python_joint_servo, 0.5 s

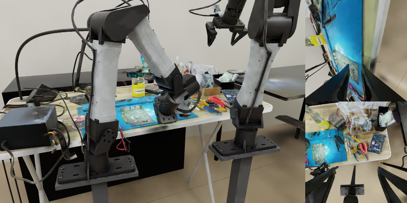R joints -13 77 99 -85 -6 -10, 272 -276 305, 47 0 -89, -2 -100 -1, 98. L joints -66 99 46 -19 -42 27, 232 -15 29, 71 6 -70, -70 -4 -71, 29. Camera -534 215 390, 91 -24 -34, -26 -97 0
right.servo_j([-0.225, 1.343, 1.725, -1.478, -0.102, -0.180])
right.gripper.move(0.098)
left.servo_j([-1.154, 1.726, 0.806, -0.339, -0.738, 0.469])
left.gripper.move(0.029)

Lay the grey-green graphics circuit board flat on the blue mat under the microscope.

left.servo_j([-1.003, 1.625, 0.770, -0.407, -0.766, 0.460])
left.gripper.move(0.005)
